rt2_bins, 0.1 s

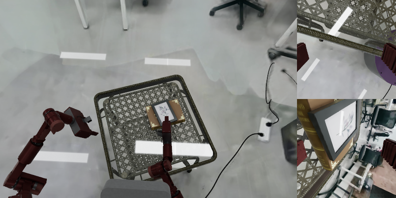R 523 -120 116, 87 -2 -50, 50 14 86, 89. L 474 301 134, 15 -41 -90, -80 -58 13, 90. Camera 78 -20 1248, 47 1 -88, 6 -100 2

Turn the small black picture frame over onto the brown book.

0 128 128 129 128 128 128 0 128 128 128 128 128 128 5
